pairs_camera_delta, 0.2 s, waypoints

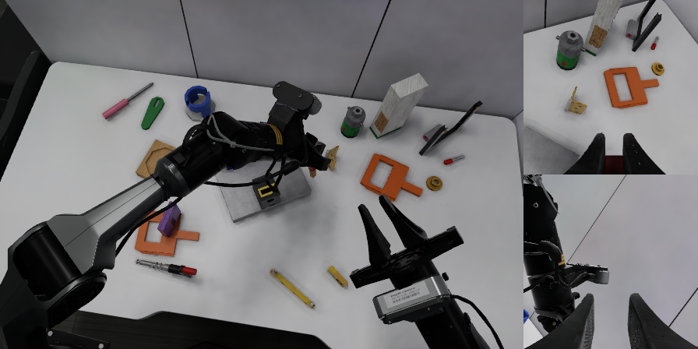R 146 46 515, -48 -87 11, 78 -48 -39, 22. L 94 -50 706, 64 -1 77, 68 47 -56, 11. Camera 870, 0 -38 -92

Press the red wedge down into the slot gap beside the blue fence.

R: position x=+15 y=+0 z=+28 rotation rx=-7.8 ry=-0.8 rz=-0.7 grip=-1 | L: position x=-5 y=-14 z=+32 rotation rx=+3.8 ry=+0.4 rz=+6.9 grip=-11
